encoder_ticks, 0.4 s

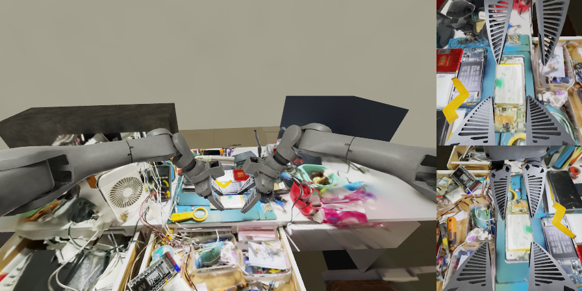R joints 16 -48 -81 -90 24 -30 60, 533 -67 81, -1 48 -88, 100 2 0, 83. L joints -19 42 86 -91 -31 37 -45, 551 20 60, 8 -46 -89, -100 -7 -6, 65. Base. Camera 50 25 666, 84 1 -54, 0 -100 -1
2232,1507,1130,1027,2322,1708,2726,83,1836,2523,3032,1015,1697,2473,1533,65,0,0,2048

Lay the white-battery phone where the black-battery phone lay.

2232,1507,1130,1027,2322,1708,2726,83,1842,2495,3024,973,1683,2540,1564,54,0,0,2048
